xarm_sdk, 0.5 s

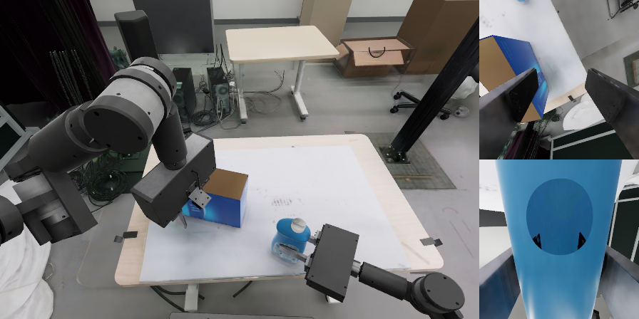R 401 -119 92, 46 87 -19, -88 47 0, 42. L 393 118 253, -1 0 -100, -88 48 1, 54. Base. Head 2 48. Camera 149 4 696, 67 2 -75, 3 -100 0
right.set_servo_cartesian([400.7, -118.8, 91.7, -179.1, 78.9, -117.2])
right.set_gripper_position(417)
left.set_servo_cartesian([393.0, 118.4, 252.7, 179.3, -0.2, -118.9])
left.set_gripper_position(532)
base.move(0.0, 0.0, 0.0)
head.move(1.9, 48.0)

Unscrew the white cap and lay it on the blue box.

right.set_servo_cartesian([397.8, -35.4, 98.6, -178.4, 79.0, -111.2])
right.set_gripper_position(307)
left.set_servo_cartesian([393.2, 118.7, 252.9, 179.4, -0.2, -118.8])
left.set_gripper_position(539)
head.move(1.9, 47.9)
